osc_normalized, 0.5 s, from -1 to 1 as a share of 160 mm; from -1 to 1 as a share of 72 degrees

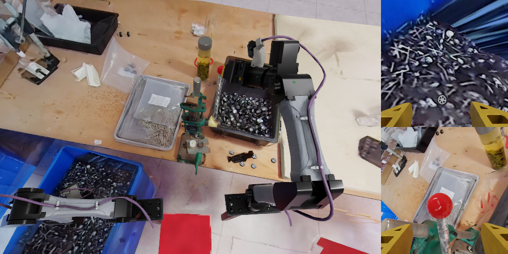R 364 -139 369, 65 56 -51, 25 -79 -55, 59. L 106 536 -147, 66 32 -68, 42 -91 -1, 46. Camera -93 22 884, 46 -3 -89, -6 -100 0

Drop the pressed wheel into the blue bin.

[0.000, 0.000, 0.000, 0.000, 0.000, 0.000, -0.24, -0.001, -0.007, 0.000, 0.000, -0.002, -0.001, -0.01]
